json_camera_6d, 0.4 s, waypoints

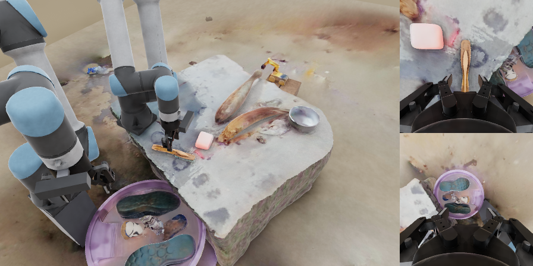R -277 150 632, -2 67 74, -96 19 -19, 85. L -109 39 1045, 0 68 74, -33 69 -64, 61. Camera 876, 0 -68 -73
{"right": {"position": [-0.277, 0.150, 0.632], "rotation": [0.263, 0.718, -0.645, -0.965, 0.185, -0.187], "gripper": 0.085}, "left": {"position": [-0.109, 0.039, 1.045], "rotation": [0.945, 0.242, -0.221, -0.328, 0.695, -0.640], "gripper": 0.061}}

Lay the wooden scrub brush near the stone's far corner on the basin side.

{"right": {"position": [-0.277, 0.150, 0.632], "rotation": [0.263, 0.718, -0.645, -0.965, 0.185, -0.187], "gripper": 0.085}, "left": {"position": [-0.109, 0.043, 1.050], "rotation": [0.945, 0.242, -0.221, -0.328, 0.695, -0.640], "gripper": 0.061}}
